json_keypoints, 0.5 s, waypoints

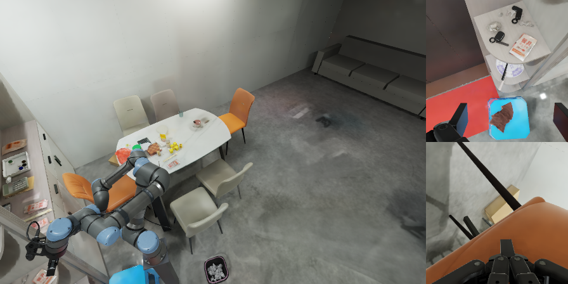R 651 -512 -538, -2 -88 -47, 53 -41 74, 0. L 378 363 426, 50 1 -87, -2 -100 -2, 88. Camera -242 836 1470, -21 -68 -70, -96 29 0
{"right": {"points": [653.2, -406.7, -481.7, 645.3, -508.3, -545.9, 655.9, -516.5, -531.0]}, "left": {"points": [318.6, 361.9, 530.5, 377.1, 309.3, 425.2, 379.0, 416.8, 427.4]}}

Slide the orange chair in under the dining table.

{"right": {"points": [673.4, -471.4, -491.9, 665.3, -573.0, -555.9, 675.9, -581.2, -541.1]}}
